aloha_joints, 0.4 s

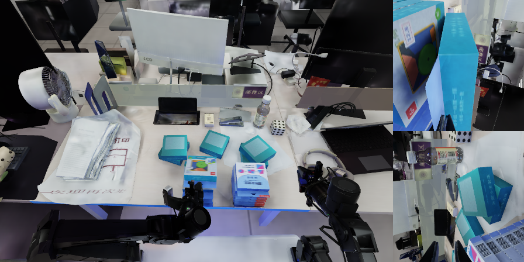R joints -1 24 35 -35 -6 88, 231 -289 228, 90 8 -42, -42 -3 -91, 14. L joints -80 61 37 -11 -59 -126, 197 60 201, 90 -26 -35, 36 -1 93, 2. Camera -99 62 858, 63 1 -77, -1 -100 -2
[-1.393, 1.073, 0.647, -0.194, -1.033, -2.200, 0.02, -0.013, 0.410, 0.614, -0.607, -0.103, 1.534, 0.16]

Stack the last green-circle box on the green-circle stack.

[-1.414, 1.101, 0.584, -0.186, -1.057, -2.279, 0.00, -0.013, 0.410, 0.614, -0.607, -0.103, 1.534, 0.17]
